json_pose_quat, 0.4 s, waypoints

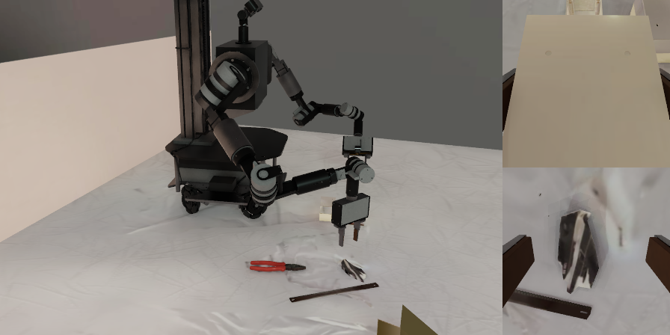R 554 -478 109, 1 0 -100, 72 69 1, 64. L 592 105 177, 0 -71 -71, -100 0 0, 67. Base. Camera 483 -2043 947, -17 92 -34, 98 18 0
{"right": {"position": [0.554, -0.478, 0.109], "rotation": [0.002, 0.392, 0.920, 0.003], "gripper": 0.064}, "left": {"position": [0.592, 0.105, 0.177], "rotation": [0.270, 0.652, -0.654, 0.273], "gripper": 0.067}, "base": [0.000, 0.000, 0.000]}

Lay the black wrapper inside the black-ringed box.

{"right": {"position": [0.554, -0.504, 0.069]}, "left": {"rotation": [0.270, 0.652, -0.654, 0.272], "gripper": 0.052}, "base": [0.000, 0.000, -0.001]}
